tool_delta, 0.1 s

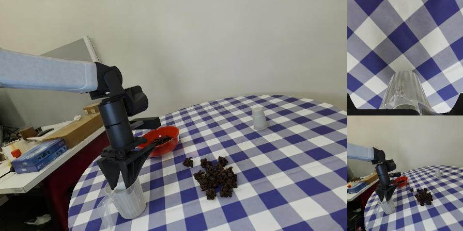R -211 261 400, -6 99 -9, 83 0 -55, 56. Camera 339, -10 31 95, 95 30 0

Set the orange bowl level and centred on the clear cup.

R499500502500500501501
